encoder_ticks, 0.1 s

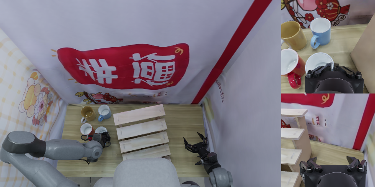R joints 45 -62 -107 138 40 -20 -17, 302 -329 215, 79 22 -57, 27 -96 1, 89. L joints -33 -39 116 -124 -110 -12 -48, 382 187 80, 55 -10 -83, -17 -99 1, 8. Camera 62 -28 1397, 41 -2 -91, -5 -100 -1
2554,1347,832,3620,2500,1822,1851,89,1678,1606,3373,643,801,1913,1500,8

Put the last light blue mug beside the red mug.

2554,1347,832,3620,2500,1822,1851,89,1686,1608,3366,645,804,1915,1498,36
